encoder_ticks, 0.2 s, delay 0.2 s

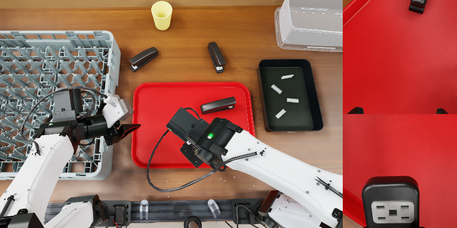R joints 50 86 57 -54 6 9, 182 -48 102, 14 3 -99, 65 -75 7, 29. L joints 7 75 36 -28 52 58, 259 140 129, 31 -77 -56, -89 -44 11, 46. Camera 64 30 785, 31 0 -95, -2 -100 0
2622,3027,2694,1431,2117,2149,29,2128,2905,2455,1727,2638,2702,46

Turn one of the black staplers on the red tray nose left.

2523,3135,2783,1420,2064,1788,0,2125,2976,2511,1673,2692,2835,46
